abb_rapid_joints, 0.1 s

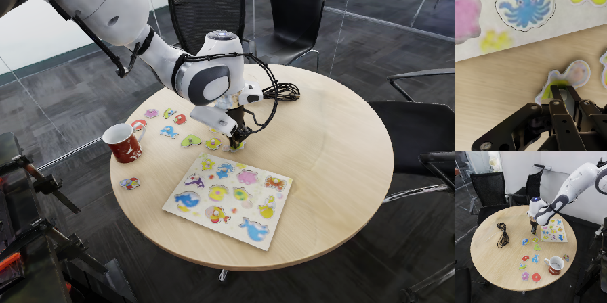R joints -8 75 5 -73 -10 149 -10, 689 -41 18, 0 0 -100, -18 98 0, 13. Camera 341 -493 589, 39 56 -73, 75 -65 -9
MoveAbsJ [-8.2,74.7,5.3,-73.2,-9.8,148.7,-10.0], vmax, fine, tool0;
g_MoveTo 12.6;

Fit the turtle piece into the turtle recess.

MoveAbsJ [-9.1,67.9,5.6,-80.2,-10.5,148.4,-11.9], vmax, fine, tool0;
g_MoveTo 0.5;
